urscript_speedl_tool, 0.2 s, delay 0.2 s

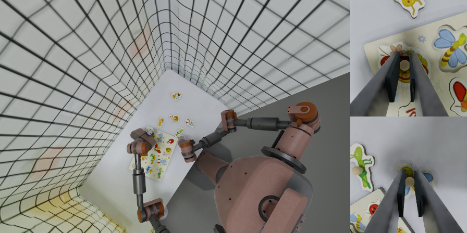R 68 1194 -15, -1 97 25, 56 21 -80, 11. L -155 1189 44, 22 93 28, 78 1 -62, 11. Camera 1213, 0 99 13, 100 0 0

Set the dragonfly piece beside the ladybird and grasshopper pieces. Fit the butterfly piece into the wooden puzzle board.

speedl(in_tool([0.002, -0.005, -0.014, 0.01, 0.00, -0.03]), a=5) # right
rq_move(177) # right
speedl(in_tool([-0.001, 0.001, 0.002, 0.00, 0.00, 0.00]), a=5) # left
rq_move(91) # left
